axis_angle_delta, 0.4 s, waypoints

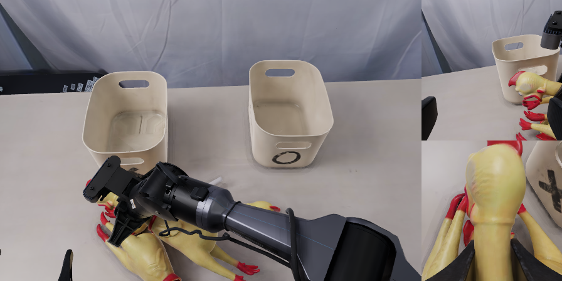R 307 167 113, 34 40 -85, 86 -50 12, 25. L 182 290 199, 100 -4 -8, -5 -98 -17, 100. Camera -14 28 727, 61 -3 -79, -5 -100 0

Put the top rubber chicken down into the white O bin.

right position: 7.9 -6.1 11.2; rotation: -0.13 -0.99 0.04 10.7; gripper: 0.0
